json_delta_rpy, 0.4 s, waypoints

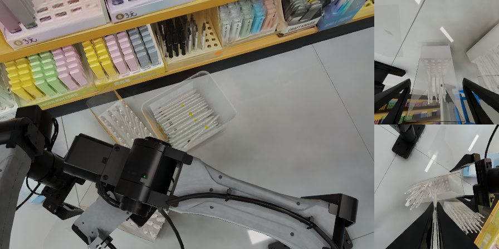R 215 100 219, -6 35 -93, 85 51 14, 8. L 275 178 122, -33 -32 -89, 71 -70 -1, 98. Camera 150 -3 792, 30 -10 -95, -30 -95 0

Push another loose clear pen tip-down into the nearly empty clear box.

{"right": {"position": {"x": 2.5, "y": 0.8, "z": -16.9}, "rotation": {"roll": -2.6, "pitch": 0.8, "yaw": -0.5}, "grip": 0.00}, "left": {"position": {"x": -6.1, "y": -1.9, "z": 3.1}, "rotation": {"roll": -0.5, "pitch": 0.1, "yaw": 0.6}}}
